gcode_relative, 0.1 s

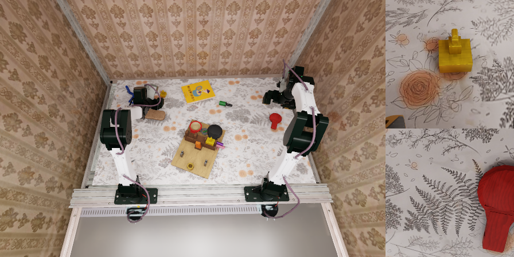R 416 -395 149, 29 7 -96, -20 -97 -13, 92. L 538 245 69, 77 -28 -58, -33 -94 1, 62. Camera -169 16 958, 49 2 -87, -1 -100 -3

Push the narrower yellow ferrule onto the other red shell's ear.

T1 G91 G1 X2.3 Y-4.3 Z-4.0 A-0.3 B0.3 C-1.1 S93.0
T2 G91 G1 X0.5 Y-0.7 Z-0.7 A0.0 B0.0 C0.0 S61.6
